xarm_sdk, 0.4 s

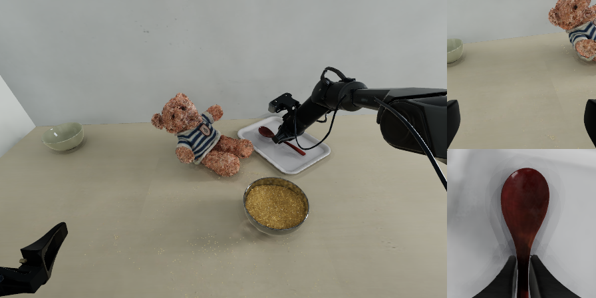R 572 -179 28, 39 32 -86, 67 -74 3, 10. L 178 291 175, 95 -3 -30, -7 -99 -11, 100. Camera 5 -13 459, 77 2 -64, 0 -100 -4
right.set_servo_cartesian([572.2, -179.0, 27.6, 178.1, -30.4, 42.9])
right.set_gripper_position(84)
left.set_servo_cartesian([177.9, 291.2, 175.3, -159.6, -71.5, -23.2])
left.set_gripper_position(850)

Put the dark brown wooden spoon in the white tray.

right.set_servo_cartesian([573.0, -182.3, 23.3, 178.2, -30.4, 42.6])
right.set_gripper_position(0)
left.set_servo_cartesian([177.9, 291.2, 175.4, -159.7, -71.5, -23.2])
